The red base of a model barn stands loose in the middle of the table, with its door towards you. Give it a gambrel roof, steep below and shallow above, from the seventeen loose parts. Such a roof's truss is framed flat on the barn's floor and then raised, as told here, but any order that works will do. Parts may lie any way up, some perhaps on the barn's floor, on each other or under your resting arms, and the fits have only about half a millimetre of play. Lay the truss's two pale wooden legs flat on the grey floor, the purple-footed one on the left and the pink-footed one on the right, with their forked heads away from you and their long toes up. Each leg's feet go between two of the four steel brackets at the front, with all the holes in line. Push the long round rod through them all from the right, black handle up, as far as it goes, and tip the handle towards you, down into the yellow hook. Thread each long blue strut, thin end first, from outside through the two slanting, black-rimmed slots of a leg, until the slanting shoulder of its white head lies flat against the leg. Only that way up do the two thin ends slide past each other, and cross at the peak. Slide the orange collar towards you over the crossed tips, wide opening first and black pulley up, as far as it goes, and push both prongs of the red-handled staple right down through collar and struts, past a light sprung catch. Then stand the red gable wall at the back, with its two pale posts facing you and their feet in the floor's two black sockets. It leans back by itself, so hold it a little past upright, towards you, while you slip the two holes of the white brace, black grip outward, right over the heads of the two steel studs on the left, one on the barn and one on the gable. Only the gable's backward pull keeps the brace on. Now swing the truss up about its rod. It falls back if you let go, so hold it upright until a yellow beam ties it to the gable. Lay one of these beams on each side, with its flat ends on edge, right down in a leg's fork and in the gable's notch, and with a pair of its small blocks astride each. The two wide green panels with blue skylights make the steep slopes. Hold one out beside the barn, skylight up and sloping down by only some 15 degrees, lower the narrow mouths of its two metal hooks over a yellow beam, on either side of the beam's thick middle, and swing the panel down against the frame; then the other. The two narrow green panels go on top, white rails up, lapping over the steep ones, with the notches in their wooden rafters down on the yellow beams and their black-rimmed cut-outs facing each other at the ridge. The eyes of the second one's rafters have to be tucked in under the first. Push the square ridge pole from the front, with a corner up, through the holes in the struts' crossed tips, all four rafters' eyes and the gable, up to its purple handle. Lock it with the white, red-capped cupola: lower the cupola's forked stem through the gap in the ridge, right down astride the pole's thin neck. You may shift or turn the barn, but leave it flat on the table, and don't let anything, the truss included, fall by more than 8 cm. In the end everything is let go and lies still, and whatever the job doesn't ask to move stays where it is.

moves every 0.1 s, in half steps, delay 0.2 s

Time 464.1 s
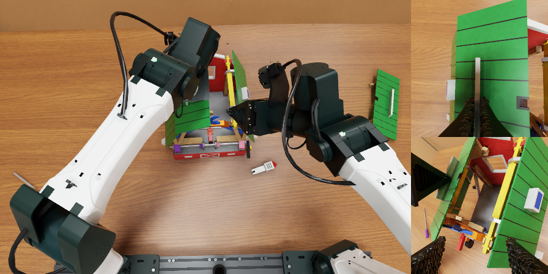C569 R518637317437562547578551537060 L487642334497587549600500507005

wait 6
L500504500
L499504502
L499504502
L500504500
L499504502499500502514
L499504502499500502514
L499504502499500502511
L502504501
L502504501
L502504501
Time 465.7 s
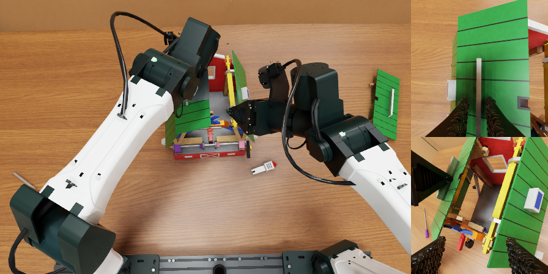C569 R518637317437562547578551537060 L487642335496587549600500507018

R521508520504504495460 L505484491
R540514542506510489460 L507462479503500499500
R558520559507514486481 L502448475503500499500
R571518569508516484500 L502436475
R572510572510516482500 L496426475508500496500
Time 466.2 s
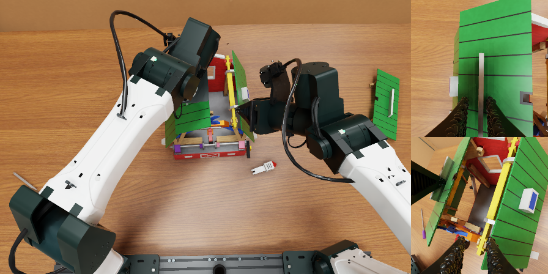C569 R522641320441564548581548534021 L487641332495589546600502507018

R573508568510516482500 L469440485508494496500
R575512565510516482500 L443456495508488496500
R578512561509516482500 L422472498505486498500
R558506546508510488500 L434482496503488499500
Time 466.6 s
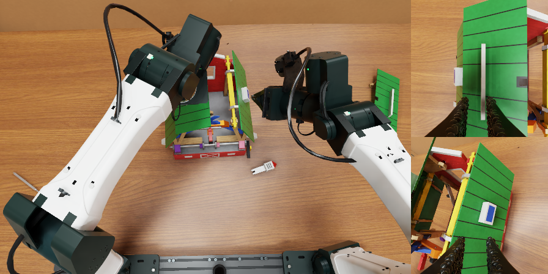C569 R532644330451568555587541527021 L484636330495589546600502508018

R559504544507510487500 L436496490500490500500
R567508545507510487500 L432506489498492499500
R581514552505514485500 L415510489498488499500
R563510539505510487500 L438498491502492501500
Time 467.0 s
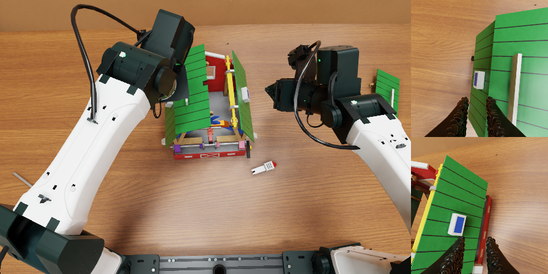C569 R542647337459570559591535522021 L473638330491590543598502517018

R563508537505510487500 L444498485502494501519
R571506538505510487500 L437504480501492498519
R587512543503514484500 L419510478498488499509
R565510533505510487500 L441502481500492500500
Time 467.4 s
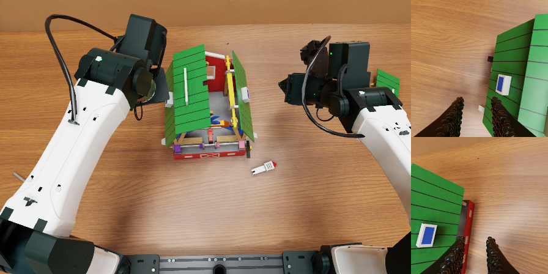C569 R551650342467572561594530516021 L462641329488590541597502525037

R566512530503510486500 L446504479500494500500
R575512528503510486500 L442508473500494500500
R592516533501512485500 L424514469500488500500
R570512525502510488500 L445506474502492501500
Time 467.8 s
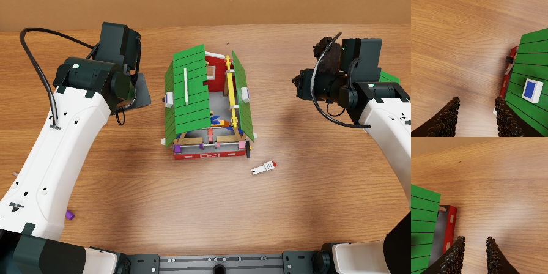C569 R562653346475574562596524510021 L451645327485592537595502532037

R569510522502508488500 L449506471500494500500
R575512522501510485500 L444512466500492500500
R593518524499512485500 L430518458498488499500
R572514519500508487500 L452508468500492500500
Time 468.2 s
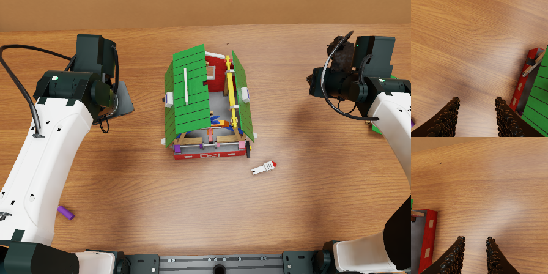C569 R572656349483576562598519504021 L441649323483592535592503539037

R571514514500508487500 L454510467501494498500
R578514515500508487500 L450514461501492498500
R595518514498512487500 L438522448498488499500
R574514511500510489500 L458512462500492500500
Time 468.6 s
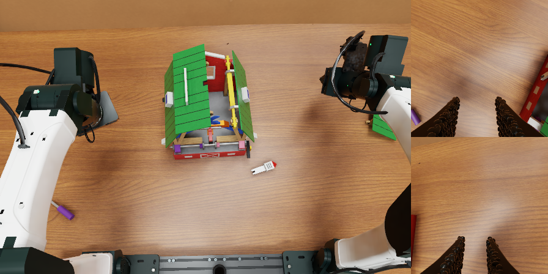C569 R583660350490578561599514499021 L431654317481593531589502546037

R573516509498508489500 L463512461500492500500
R578516506498508487500 L458518456501490498500
R596522504496512486500 L446526443499486497500
R575518503498510489500 L462514457501492498500
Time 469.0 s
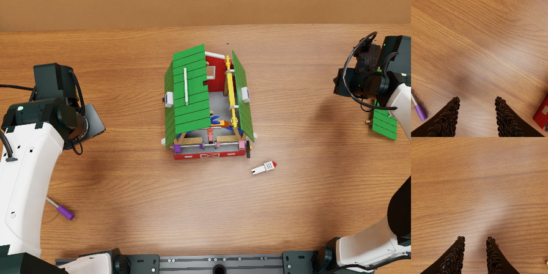C569 R594663351497580560599509493021 L423658311480594528585503553037

R574516501498508489500 L468516457501494498500
R579516498498508489500 L469520451501492498500
R597520496496510486500 L459530437497488497500
R575518497496508488500 L472518454498492499500
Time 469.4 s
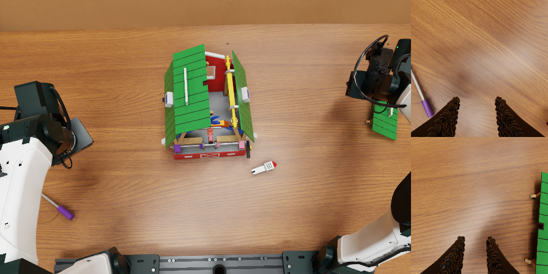C569 R605667350503582558599505488021 L416663303479595525580502560037

R572518494496508488500 L478520454499492497500
R577520491495508490500 L476526447501490498500
R595524484494510487500 L471534432499486497500
R575520486495508490500 L481522451499492497500
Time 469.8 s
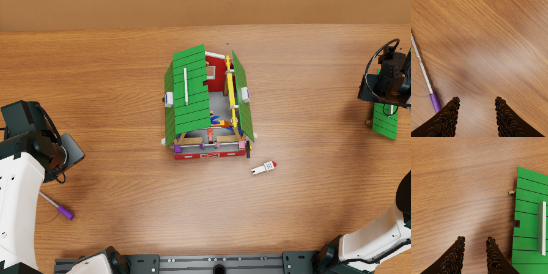C569 R615671349510583555599500483021 L411669295479595521575502566037

R569520486495508490500 L488522451499492497500
R570518487495508490500 L486528444501490496500
R586522479494510492500 L485538429499486496500
R570518482496508492500 L492524451499492497500
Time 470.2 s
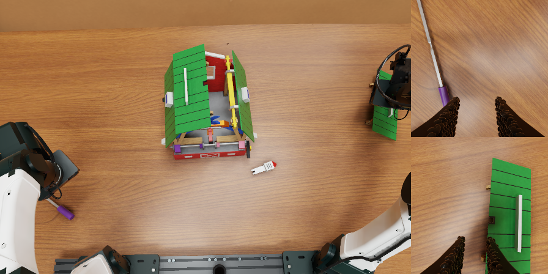C569 R625675346515585551598495478021 L407675285479596517568502573037

R556514486496506494500 L496524456499494497500
R541510491498504495500 L496524456501492498500
R541510491499504496500 L498526451501490496500
R540512489497506497500 L500522458501492496500
